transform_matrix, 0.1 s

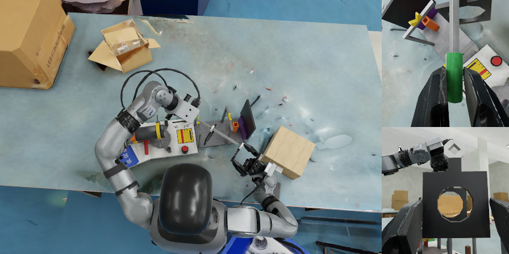R 219 -154 189, 39 70 60, 87 -48 -1, 65. L 315 21 253, 4 -57 -82, -82 46 -36, 16. Camera -30 9 983, 38 1 -92, 8 -100 2
right matrix: -0.286 0.875 0.391 0.219 -0.526 -0.485 0.698 -0.154 0.801 -0.006 0.599 0.189; gripper: 0.065
left matrix: -0.577 -0.816 0.038 0.315 -0.682 0.456 -0.571 0.021 0.449 -0.355 -0.820 0.253; gripper: 0.016

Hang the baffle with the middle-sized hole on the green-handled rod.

right matrix: -0.283 0.878 0.387 0.221 -0.529 -0.479 0.701 -0.150 0.800 -0.007 0.599 0.188; gripper: 0.024
left matrix: -0.578 -0.815 0.037 0.315 -0.681 0.457 -0.572 0.021 0.450 -0.356 -0.819 0.253; gripper: 0.000
